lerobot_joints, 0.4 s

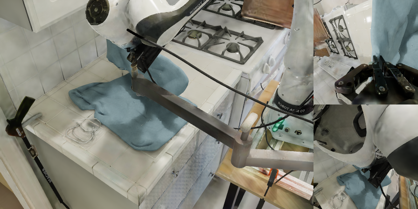R joints -8 16 55 -108 -43 82 72, 450 207 298, 5 -69 -72, 25 71 -66, 9. Camera -23 908 864, 39 -61 -69, -84 -54 0
{"j1.pos": -7.9, "j2.pos": 16.3, "j3.pos": 54.9, "j4.pos": -108.1, "j5.pos": -42.5, "j6.pos": 82.1, "j7.pos": 72.5, "grip.pos": 10}

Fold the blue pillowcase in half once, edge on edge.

{"j1.pos": 2.6, "j2.pos": 31.4, "j3.pos": 50.3, "j4.pos": -96.6, "j5.pos": -46.9, "j6.pos": 77.2, "j7.pos": 77.0, "grip.pos": 0}
